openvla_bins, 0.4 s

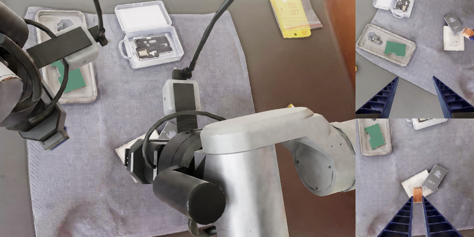R -35 55 700, -35 -8 93, 94 2 35, 18. L -179 -17 657, 9 8 99, 57 81 -12, 70. Camera 711, 33 -36 -87

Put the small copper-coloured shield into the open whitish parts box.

129 100 143 131 125 118 0 128 128 128 128 128 128 173
